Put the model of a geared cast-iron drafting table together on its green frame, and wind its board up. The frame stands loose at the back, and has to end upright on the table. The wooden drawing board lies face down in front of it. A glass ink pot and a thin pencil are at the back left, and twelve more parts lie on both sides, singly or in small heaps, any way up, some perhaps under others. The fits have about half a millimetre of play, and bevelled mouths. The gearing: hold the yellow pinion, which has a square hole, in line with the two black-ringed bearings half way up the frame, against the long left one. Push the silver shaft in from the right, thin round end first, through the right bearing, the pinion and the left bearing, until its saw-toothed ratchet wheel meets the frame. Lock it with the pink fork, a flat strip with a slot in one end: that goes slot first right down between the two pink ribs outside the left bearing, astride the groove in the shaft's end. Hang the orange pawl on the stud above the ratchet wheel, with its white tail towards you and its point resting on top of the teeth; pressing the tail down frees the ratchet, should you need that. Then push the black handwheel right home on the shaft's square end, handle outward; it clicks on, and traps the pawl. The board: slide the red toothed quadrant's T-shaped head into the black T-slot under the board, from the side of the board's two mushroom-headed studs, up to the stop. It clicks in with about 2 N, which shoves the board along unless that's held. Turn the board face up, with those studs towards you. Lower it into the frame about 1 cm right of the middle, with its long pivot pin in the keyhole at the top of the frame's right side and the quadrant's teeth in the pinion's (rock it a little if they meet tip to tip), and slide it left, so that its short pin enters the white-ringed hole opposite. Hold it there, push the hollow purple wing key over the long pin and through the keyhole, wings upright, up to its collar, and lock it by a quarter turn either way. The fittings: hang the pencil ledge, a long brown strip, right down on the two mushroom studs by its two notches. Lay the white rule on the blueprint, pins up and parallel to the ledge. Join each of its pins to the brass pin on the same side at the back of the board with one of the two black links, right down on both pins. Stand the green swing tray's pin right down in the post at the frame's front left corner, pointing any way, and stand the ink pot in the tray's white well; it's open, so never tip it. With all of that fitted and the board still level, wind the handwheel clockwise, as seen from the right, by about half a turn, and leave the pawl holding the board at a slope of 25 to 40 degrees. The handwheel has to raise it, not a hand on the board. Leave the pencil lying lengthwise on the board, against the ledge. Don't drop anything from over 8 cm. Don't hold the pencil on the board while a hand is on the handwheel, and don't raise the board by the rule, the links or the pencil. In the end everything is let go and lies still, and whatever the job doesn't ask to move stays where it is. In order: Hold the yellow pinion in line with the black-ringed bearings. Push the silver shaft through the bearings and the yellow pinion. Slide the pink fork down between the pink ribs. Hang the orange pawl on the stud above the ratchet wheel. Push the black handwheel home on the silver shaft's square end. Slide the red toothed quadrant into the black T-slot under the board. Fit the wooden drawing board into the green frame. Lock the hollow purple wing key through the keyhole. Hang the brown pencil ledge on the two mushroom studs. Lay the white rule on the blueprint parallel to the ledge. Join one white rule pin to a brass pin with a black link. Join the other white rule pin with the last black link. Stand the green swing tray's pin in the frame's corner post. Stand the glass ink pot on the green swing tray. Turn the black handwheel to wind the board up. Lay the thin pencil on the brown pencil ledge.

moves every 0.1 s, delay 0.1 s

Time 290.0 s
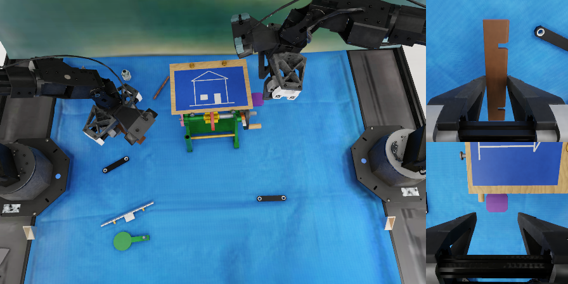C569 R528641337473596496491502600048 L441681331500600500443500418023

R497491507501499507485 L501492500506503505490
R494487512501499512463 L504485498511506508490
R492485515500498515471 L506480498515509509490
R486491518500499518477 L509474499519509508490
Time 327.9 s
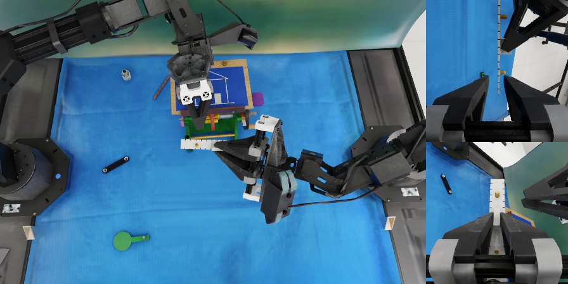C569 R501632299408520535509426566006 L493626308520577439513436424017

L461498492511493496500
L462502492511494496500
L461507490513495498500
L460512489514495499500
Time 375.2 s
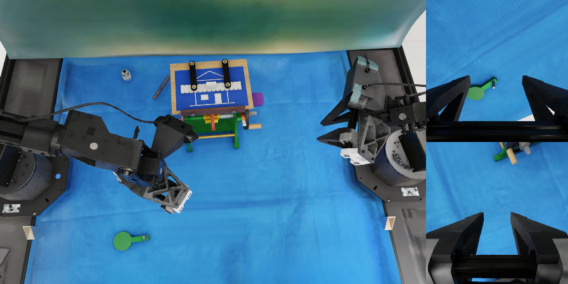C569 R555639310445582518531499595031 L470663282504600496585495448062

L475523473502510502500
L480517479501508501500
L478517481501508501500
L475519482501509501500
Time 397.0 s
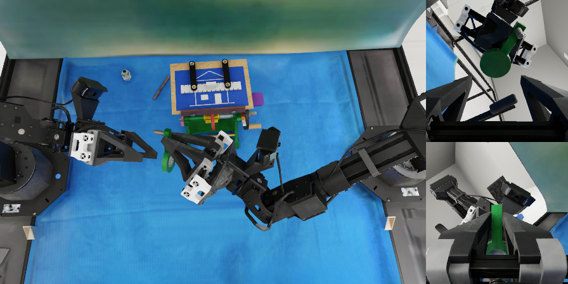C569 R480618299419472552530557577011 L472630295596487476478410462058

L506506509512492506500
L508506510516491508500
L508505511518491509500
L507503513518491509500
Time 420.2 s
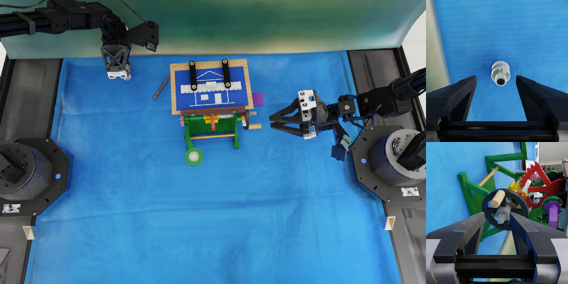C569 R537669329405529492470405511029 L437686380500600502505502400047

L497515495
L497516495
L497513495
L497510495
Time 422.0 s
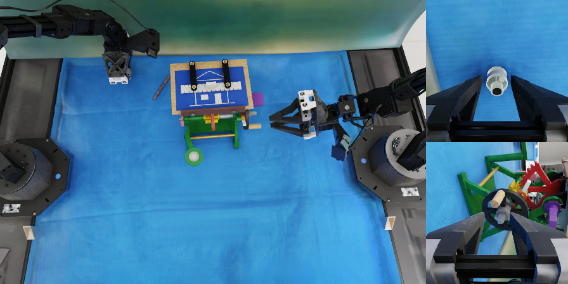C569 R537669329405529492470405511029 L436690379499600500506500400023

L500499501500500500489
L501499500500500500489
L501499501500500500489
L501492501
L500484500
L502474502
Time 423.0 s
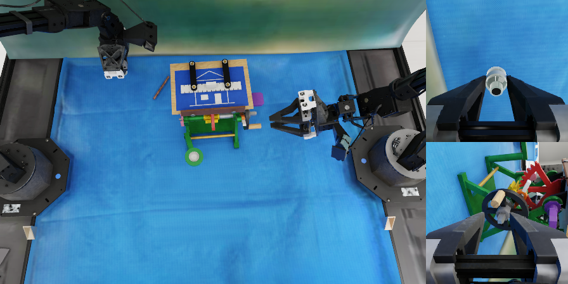C569 R537669329405529492470405511029 L435681377498600498506498400023

L503488503
L502492503
L502493503
L503493503
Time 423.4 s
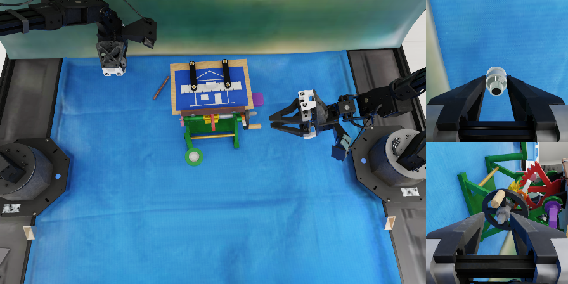C569 R537669329405529492470405511029 L435680377498600498506498400023

L503493503
L503495503
L501497502
hold
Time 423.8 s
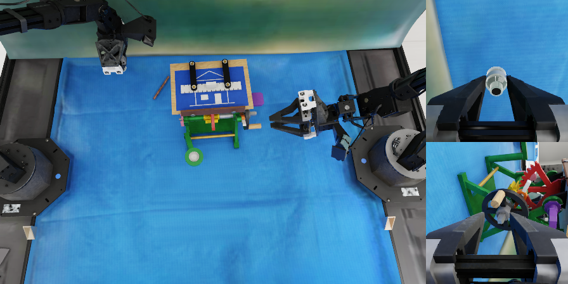C569 R537669329405529492470405511029 L435678378498600500506500400023

hold
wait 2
L503497491500496500490
L505494481501492499490
L506491469501487500490
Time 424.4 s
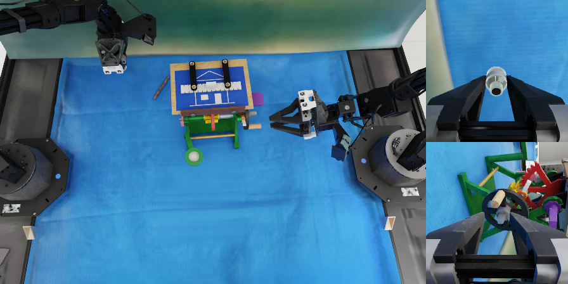C569 R537669329405529492470405511029 L437676377499600501511501401023

L506491461500485500490
L505493465499487500490
L504493465499487500490
L504493462499485501490
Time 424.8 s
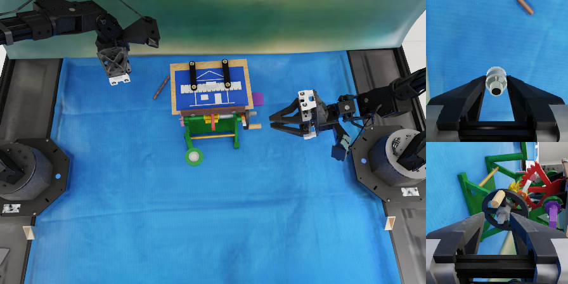C569 R537669329405529492470405511029 L440672365501600502528502404023

L503494465499486501490
L504494463499486501490
L504493462499484501490
L503495465499487502490
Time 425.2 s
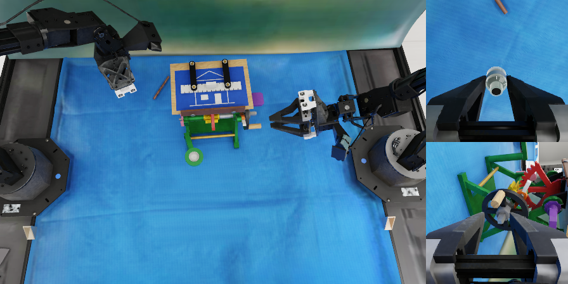C569 R537669329405529492470405511029 L443667353502600503547502412023

L503494464500487502490
L503494463500485501490
L502495467500487501490
L502495466499487502490
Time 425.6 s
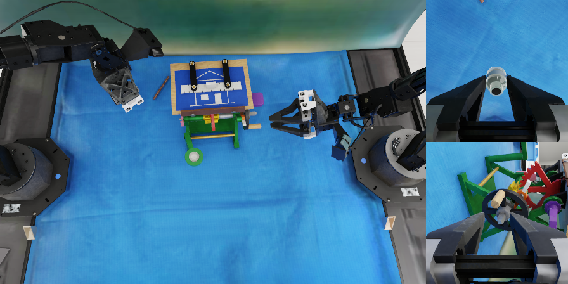C569 R537669329405529492470405511029 L447663341502600504562501421023

L502495464499484502490
L502496467500486502490
L505496466500487502490
L506496465500486502490
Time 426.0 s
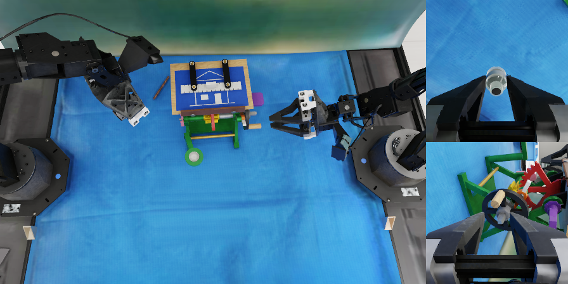C569 R537669329405529492470405511029 L449660330502600504574501433023

L507496468500487502490
L515497471500489502490
L523497474501489501490
L524500476501491502490
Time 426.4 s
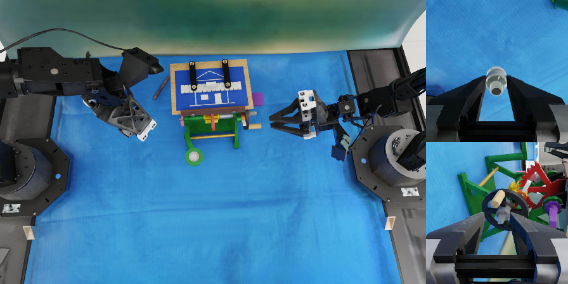C569 R537669329405529492470405511029 L454656318502600503586500448023

L529505481501494502490
L534508485501495502490
L531509490501496502490
L532511491
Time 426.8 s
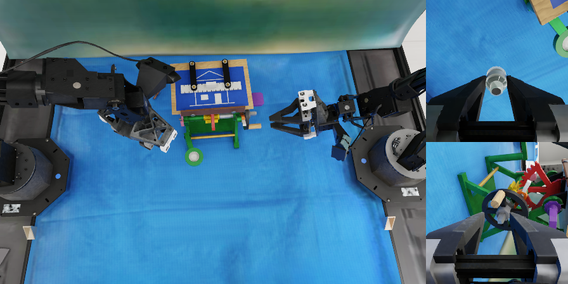C569 R537669329405529492470405511029 L465656311502600504589500454023

L535512492
L533512494
L530511495501499502490
L527511496
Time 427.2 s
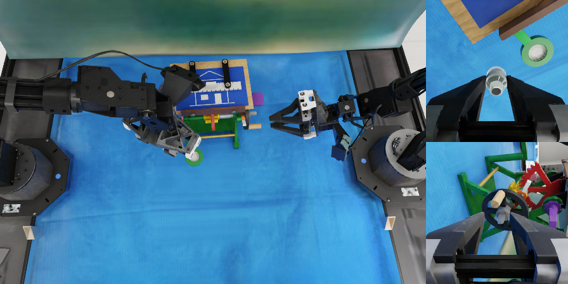C569 R537669329405529492470405511029 L477658309502600504589500455023

L524510496
L519509497
L515508498
L511507499500499501490
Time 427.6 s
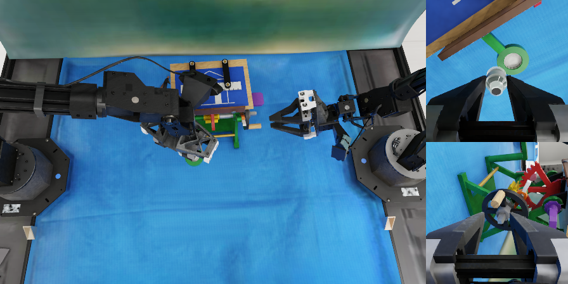C569 R537669329405529492470405511029 L484660307501600504589500455023

L508508500
L507509500
L507510500
L508510499
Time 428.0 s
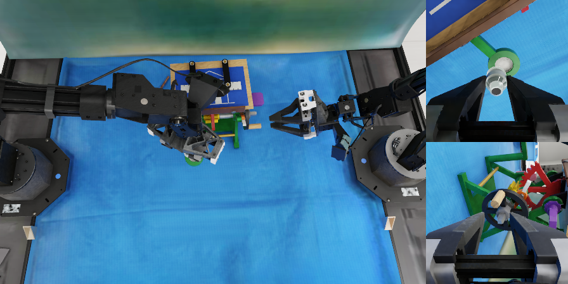C569 R537669329405529492470405511029 L487661307501600503590500456023

L508510499
L506509499
L503507499
L502506500
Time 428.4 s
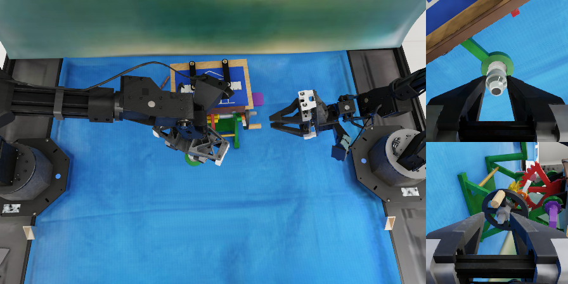C569 R537669329405529492470405511029 L488662307501600503590500456023

L501505500
L501505500
L500506501
L501504501
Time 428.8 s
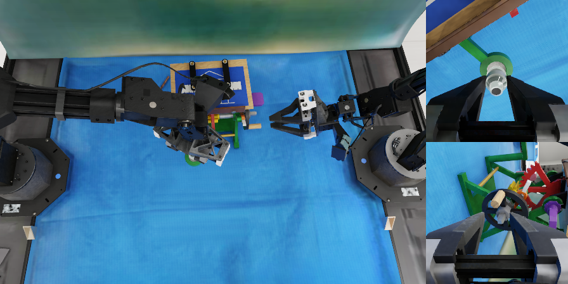C569 R537669329405529492470405511029 L489663307501600503590501456023

L500502501
hold
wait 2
L499503500501500501490
L499505498501500502490
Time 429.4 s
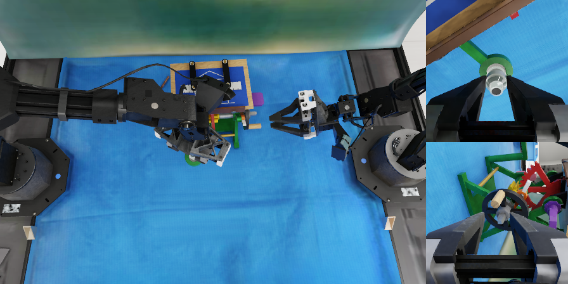C569 R537669329405529492470405511029 L489663307500600504590501456023

L499503498
L499501499
hold
hold
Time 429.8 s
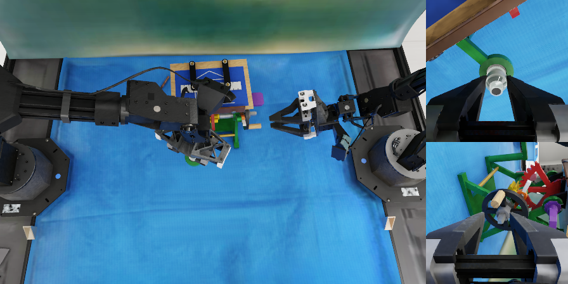C569 R537669329405529492470405511029 L489664307499600504590503456023

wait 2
L500501500
L500504500
L500505500
L500505501500500501490
L499505501
L498505501
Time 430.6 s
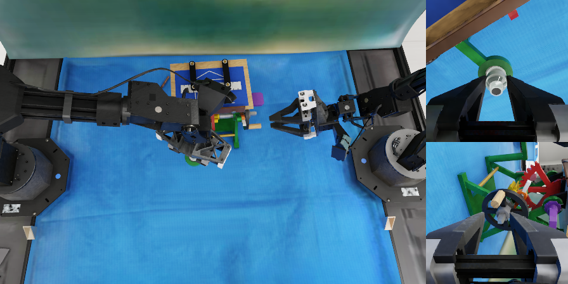C569 R537669329405529492470405511029 L489665307498600504590503456023

L498504500
L499504501500500501490
L499504500
L498502500
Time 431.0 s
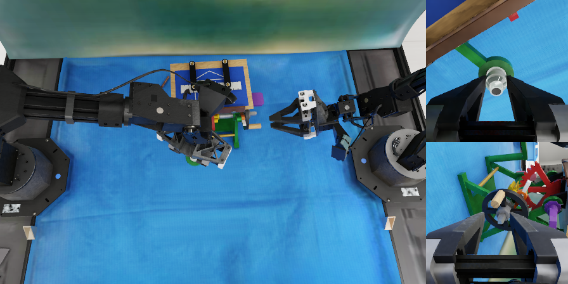C569 R537669329405529492470405511029 L489666307498600504590504456023

L498501500
hold
hold
L499501500500500501521
L499500500500500500520
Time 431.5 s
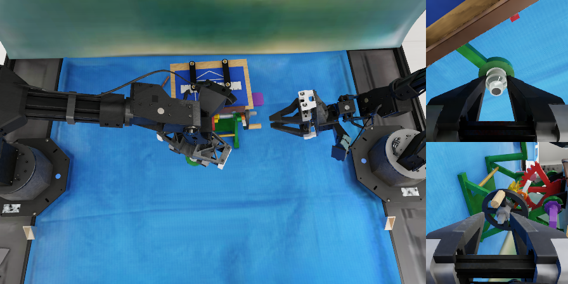C569 R537669329405529492470405511029 L489666307497600504590504456028

L499501500500500500514
hold
hold
hold
